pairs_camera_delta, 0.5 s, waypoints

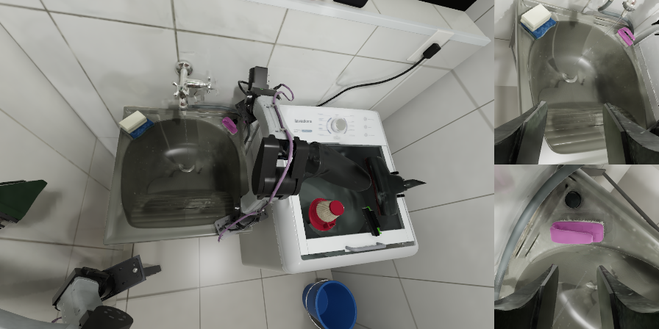R -14 -195 800, -7 -13 99, 51 85 14, 35. L -427 38 389, 15 -74 66, 97 -4 -26, 50. Camera 783, 22 -41 -89

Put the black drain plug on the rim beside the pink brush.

R: position x=+2 y=+17 z=-10 rotation rx=-2.0 ry=-0.3 rz=-0.8 grip=-1 | L: position x=+0 y=+0 z=+0 rotation rx=+0.1 ry=+0.0 rz=+0.1 grip=+1
